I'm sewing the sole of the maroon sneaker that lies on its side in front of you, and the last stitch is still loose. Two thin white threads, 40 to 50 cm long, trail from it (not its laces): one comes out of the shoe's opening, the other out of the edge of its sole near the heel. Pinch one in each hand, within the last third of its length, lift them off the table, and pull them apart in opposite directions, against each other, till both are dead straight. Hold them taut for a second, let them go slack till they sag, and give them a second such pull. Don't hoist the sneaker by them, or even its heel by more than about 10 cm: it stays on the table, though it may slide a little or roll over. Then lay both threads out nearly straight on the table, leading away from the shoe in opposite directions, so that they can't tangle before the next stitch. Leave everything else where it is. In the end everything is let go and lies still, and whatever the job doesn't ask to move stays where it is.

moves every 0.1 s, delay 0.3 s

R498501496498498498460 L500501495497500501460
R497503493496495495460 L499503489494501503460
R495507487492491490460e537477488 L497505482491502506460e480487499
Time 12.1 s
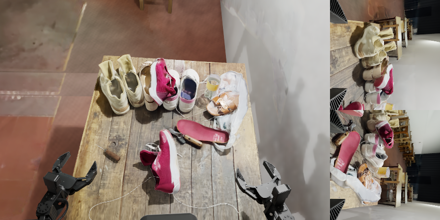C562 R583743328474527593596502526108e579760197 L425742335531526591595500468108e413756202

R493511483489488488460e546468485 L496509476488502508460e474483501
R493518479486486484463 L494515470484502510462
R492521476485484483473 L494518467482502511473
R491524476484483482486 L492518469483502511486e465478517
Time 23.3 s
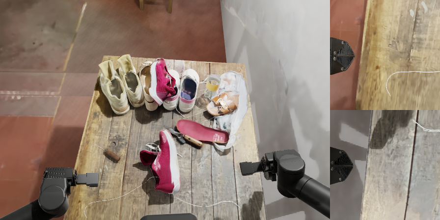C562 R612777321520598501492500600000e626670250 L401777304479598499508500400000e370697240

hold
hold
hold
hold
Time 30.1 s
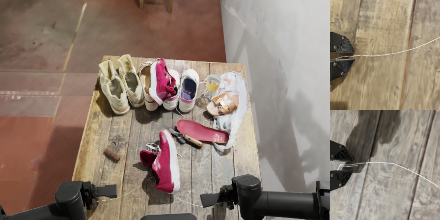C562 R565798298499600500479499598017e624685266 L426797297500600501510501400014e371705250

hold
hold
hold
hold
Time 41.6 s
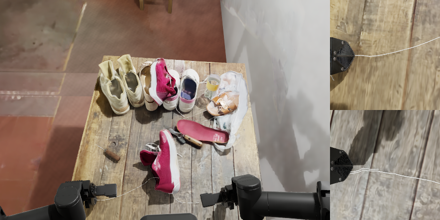C562 R566793297503600499483501598000e623683267 L424791298496600500508500400000e371704250

R500496504
R500498501
R500499501
hold
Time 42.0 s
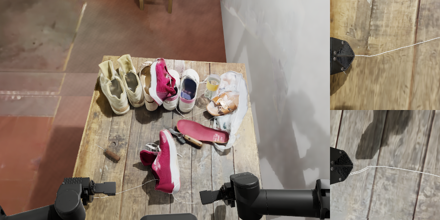C562 R567790299507600501484500599000e622681268 L422788299493600501506501400000e371704250

R499499502
hold
hold
hold
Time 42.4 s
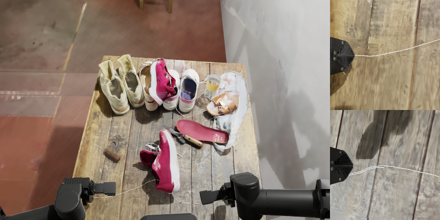C562 R567789299507600501484500599000e622681268 L422788299493600501506501400000e371704250

hold
hold
hold
hold
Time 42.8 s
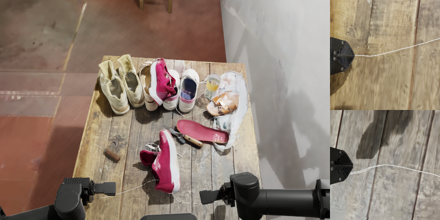C562 R567789299507600501483500599000e622681268 L422788299493600501506501400000e371704250

hold
hold
hold
hold
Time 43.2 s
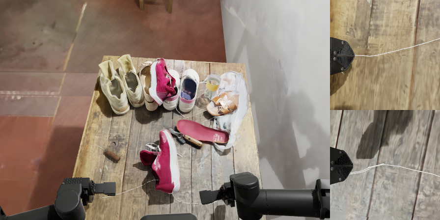C562 R567789299507600501483500599000e622681268 L422788299493600501506501400000e371704250

hold
hold
hold
hold
hold
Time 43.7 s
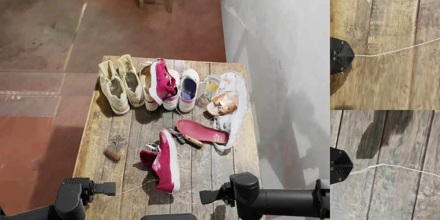C562 R567789299507600501483500599000e622681268 L422788299493600501506501400000e371704250

hold
hold
hold
hold
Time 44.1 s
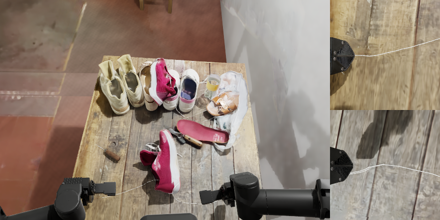C562 R567789299507600501483500599000e622681268 L422788299493600501506501400000e371704250

hold
hold
hold
hold
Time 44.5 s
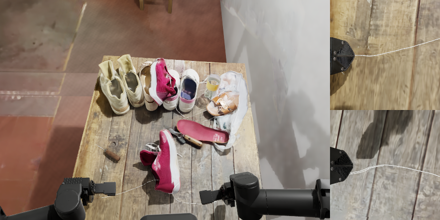C562 R567789299507600501483500599000e622681268 L422788299493600501506501400000e371704250

hold
hold
hold
hold
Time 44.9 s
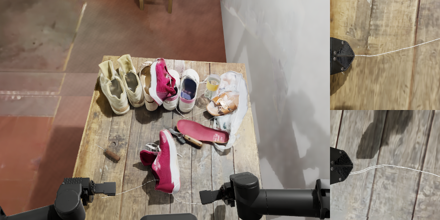C562 R567789299507600501483500599000e622681268 L422788299493600501506501400000e371704250

hold
hold
hold
hold
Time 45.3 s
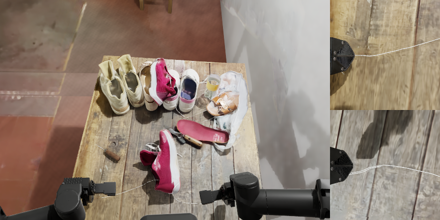C562 R567789299507600501483500599000e622681268 L422788299493600501506501400000e371704250

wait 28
R497502501500497501534
R493504503500494503534
R493506502499494503528
R495506501499496502511
R496505501499496502500
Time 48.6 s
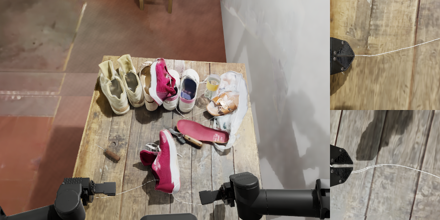C562 R565790300504600502479499598024e622681268 L422788299493600501506501400000e371704250

R496505500499496502500
R498505501500497502500
R498506501
R498505500499499501500e498498504
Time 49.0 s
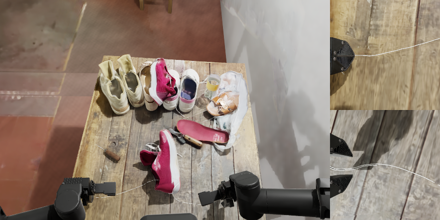C562 R563792300501600501473500596034e622680268 L422788299493600501506501400000e371704250

R498503499
hold
hold
hold
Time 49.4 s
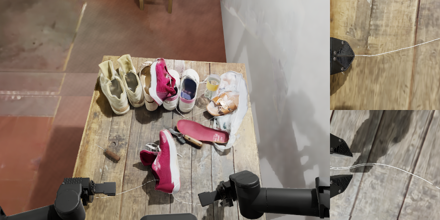C562 R562794301500600500471500596034e622680268 L422788299493600501506501400000e371704250

hold
hold
hold
hold
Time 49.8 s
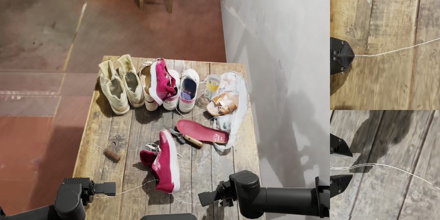C562 R562794301500600500471500596034e622680269 L422788299493600501506501400000e371704250

hold
hold
hold
hold
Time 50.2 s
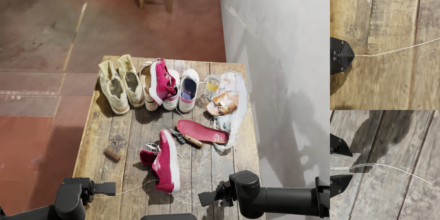C562 R562794301500600500471500596034e622680268 L422788299493600501506501400000e371704250

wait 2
R502502500500499500486
R504504500500498500486
R505505499500498500490
R504504499
R503504499
R502506500500499500500
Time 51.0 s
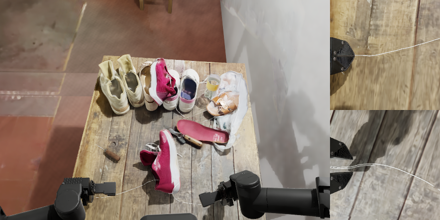C562 R563795301500600501468499595022e622680268 L422788299493600501506501400000e371704250

R502506499
R502504498
R500503499
R500502499
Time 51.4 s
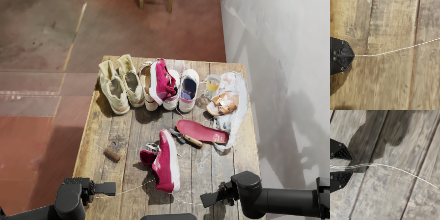C562 R564797301500600501467499594021e622680268 L422788299493600501506501400000e371704250

R500502499
R500502499
R500502499
R500502500
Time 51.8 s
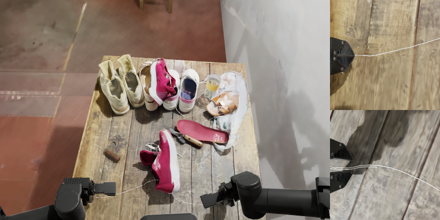C562 R565798301500600501467499594021e622681268 L422788299493600501506501400000e371704250

R500500500
hold
hold
hold
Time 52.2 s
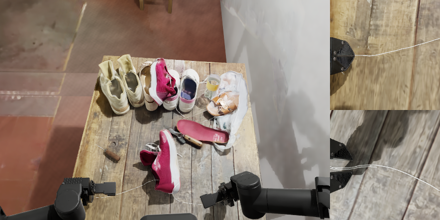C562 R564798301500600501467499594021e622681268 L422788299493600501506501400000e371704250

R500501500
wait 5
R500501500500500500479
R500501500500500500479
R500501501501500500486
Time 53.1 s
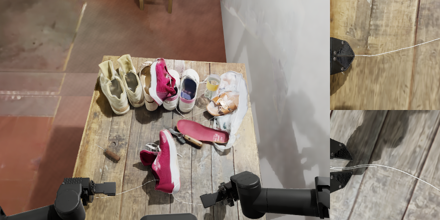C562 R564798301500600501467499594021e622681268 L422788299493600501506501400000e371704250

R501500500
hold
hold
R500495500
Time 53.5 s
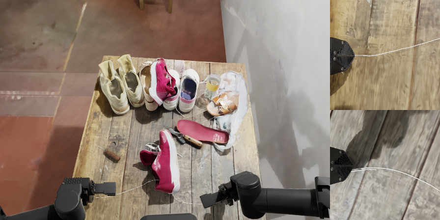C562 R564798301500600501467499594000e622681268 L422788299493600501506501400000e371704250

R500490500500501499500
R502485502500503498500
R503482503501503497500
R506483506501504497500
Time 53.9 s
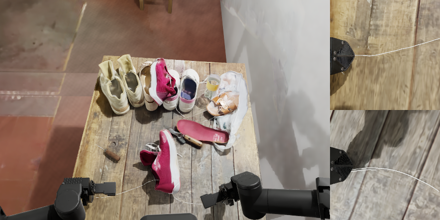C562 R565796301500600501468499595000e622680268 L422788299493600501506501400000e371704250

R508485505501504497500
R505491505501503498500
R500497502
hold
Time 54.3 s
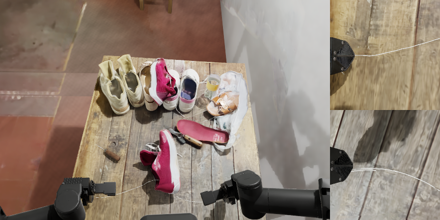C562 R568790302505600501474500596000e622678267 L422788299493600501506501400000e371704250

hold
hold
hold
hold
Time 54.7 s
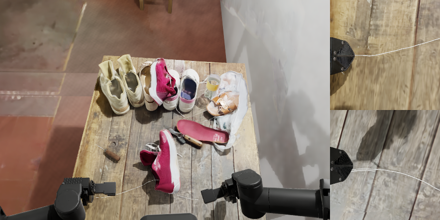C562 R568789302505600501475500597000e622678266 L422788299493600501506501400000e371704250

hold
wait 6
R503493501500501498500 L497495502500500502500
R505487502501503497500 L493490504500501503500
R509482506502504496500 L490487507500502504500
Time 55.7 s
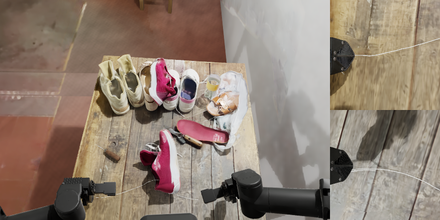C562 R568789303506600501474500597000e622677266 L422788299493600501506501400000e371704250

R513481507501505495500 L485486510500503505500
R521482511501506495500 L484488510500503505500
R527483515502506495500 L484488510500502505500
R520489511501504497500 L490492507500501503500
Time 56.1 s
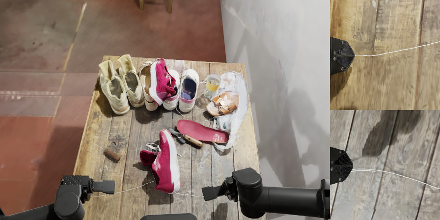C562 R572783304512599501481501598000e622675266 L418783301488599500502501400000e371704249

R521493510501503498500 L493495506500501502500
R528494513501503497500 L493495505500501503500
R529494513501504498500 L493495505501501503500
R530496513500503498500 L496497503
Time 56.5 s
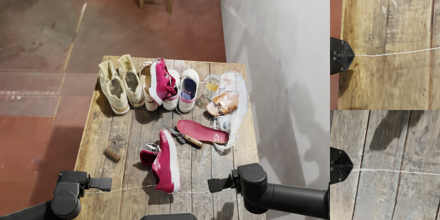C562 R581779309517598502486500599000e622672262 L414780303483599500499500400000e371703248

R530497513 L496497503500500501500
R527497512500502499500 L497498503500500502500
R516498507 L498499502
R513500505
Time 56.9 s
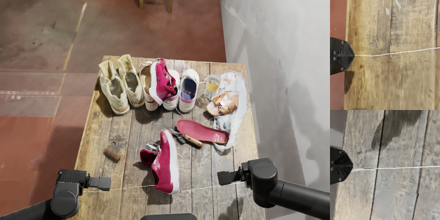C562 R594777316520598502490500599000e623670257 L412778305479598501498500400000e371703248

R513500505 L499501499
R514500506 L498501500
R512500505
R508500503
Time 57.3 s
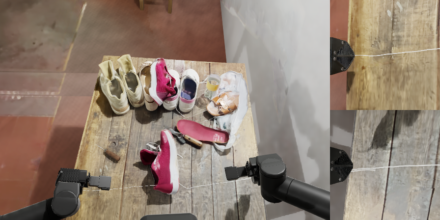C562 R599776318521598502491500600000e624669255 L412778305479598501497501400000e371703249

R507500502
R507500503
R509500503
R509500503
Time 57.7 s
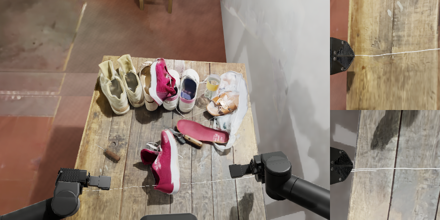C562 R602776319520598502490500600000e624669254 L412778305479598501498500400000e371703249

R508500503
R508499503
R506499502
R505500502
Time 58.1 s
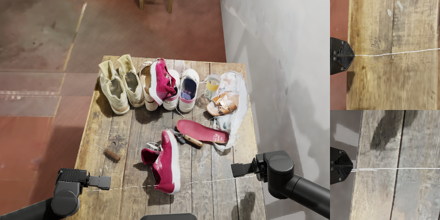C562 R604777320520598502490500600000e625670253 L411778305479598501498500400000e371703249

R504500501
R504500501
R504499501
R503499501
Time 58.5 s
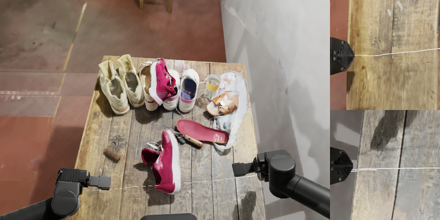C562 R604777320520598501490501600000e625670253 L411778305479598501498500400000e371703249

R503500502
R503500501
R504500501
R504499501
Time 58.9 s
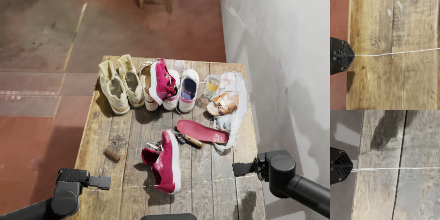C562 R604777321520598501490500600000e625670253 L411778305479598501498500400000e371703249

R504499501
R504500501
R503500501
R503500501
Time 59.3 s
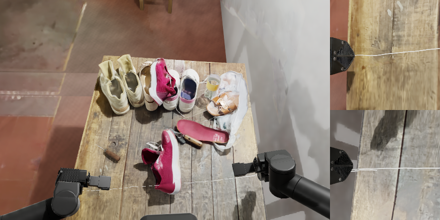C562 R604776321520598502490500600000e625670253 L411778305479598501498500400000e371703249

R504500501
R504500501
R504500501
R503499502
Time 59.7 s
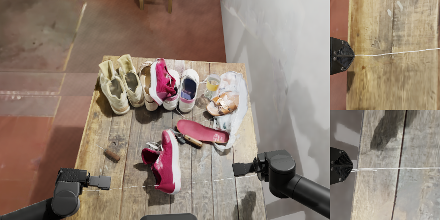C562 R604777320520598501490501600000e625670253 L411778305479598501498500400000e371703249

R503499502
R497500501501501499500 L502500501
R490501501501502498500 L504501502500500499500
R477501500 L504501503
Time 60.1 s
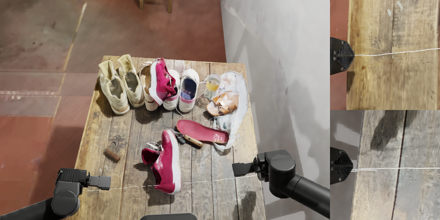C562 R604777321520598502490500600000e624670254 L411778305479598501498500400000e371703249

R467501499 L504500504
R468501498 L505500504
R467502498 L513502507
R464501498 L519504510
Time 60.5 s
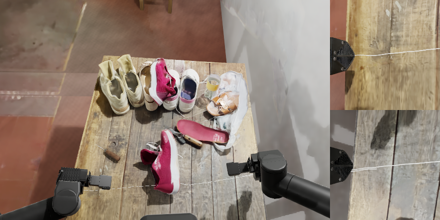C562 R596776321522598502493499600000e622670259 L412779306479598500498500400000e371704251

R466501498 L520505510
R472501499 L524506513
R475501499 L530507517
R481501499 L526506514
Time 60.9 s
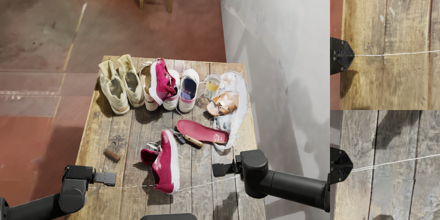C562 R583777319522598502493499600000e618670269 L418780309479598500498500400000e374708259

R488501499 L519503512
R492501499 L518503511
R492501499 L510501505
R493500499 L501498499
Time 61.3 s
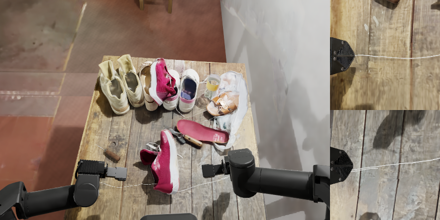C562 R576777319522598502493499600000e614670275 L427783315479598500498500400000e378710270

R496500499 L486494490e488485484
L476492485e481481469
L481491489
R504500500 L481492488
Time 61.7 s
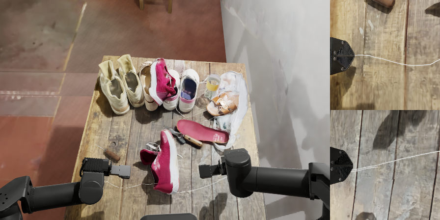C562 R574777319522598502492499600000e613671277 L427783315479598500498499400000e379709271

R509500500 L476492485
R508500499 L483493490
R516500499 L490494494
R526500500 L491495494
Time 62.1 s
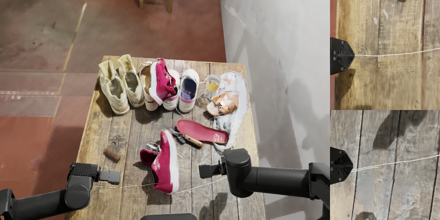C562 R575777319522598502492499600000e614671276 L417780308479598500498500400000e373705259

R535500500 L493496496
R538499501 L497496498
R528499501 L499497499
R524499500 L500498500
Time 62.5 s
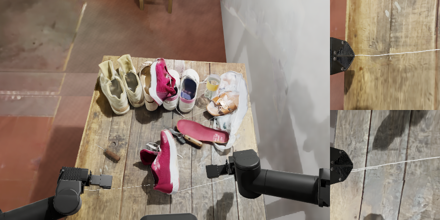C562 R584777320522598502491500600000e618670269 L412779305479598500498500400000e371703250

R523500501 L500498500
R522500501 L500498500
R518499500 L501498501
R514499500 L502498501
